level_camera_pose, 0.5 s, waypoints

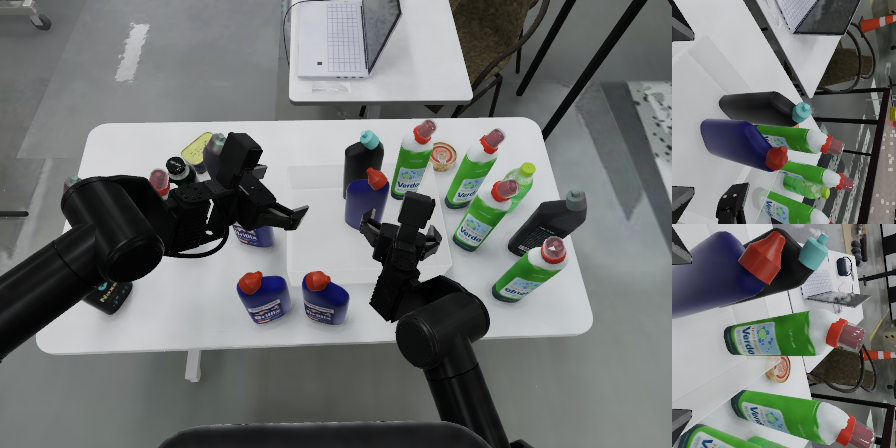R 144 695 386, 20 50 84, 96 6 -26, 107. L -68 616 398, 62 55 57, 68 -1 -73, 107. Camera 851, 2 88 47, 100 -2 0
R536674346520550584596506474107 L483654350562555557568499427107

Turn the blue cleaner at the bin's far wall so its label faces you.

R527673352527565571593503463107 L474646347562554557568500427107
